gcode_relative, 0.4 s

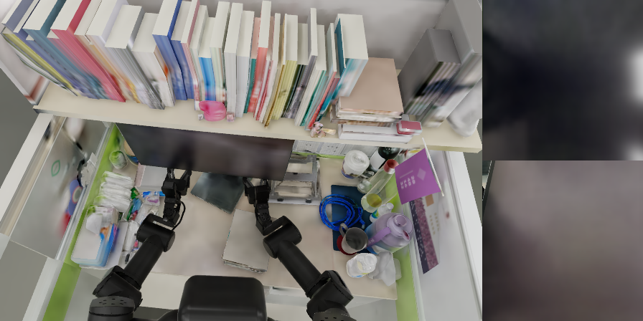R 606 -56 133, 97 23 -10, 24 -97 1, 51. L 618 236 133, 100 -2 3, -2 -100 -1, 51. Camera 26 -26 1264, 49 2 -87, 8 -100 2

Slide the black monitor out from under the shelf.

T1 G91 G1 X-1.5 Y-0.2 Z-3.6 A0.0 B0.0 C0.0 S51.6
T2 G91 G1 X0.0 Y1.9 Z0.9 A0.0 B-0.1 C0.2 S52.3
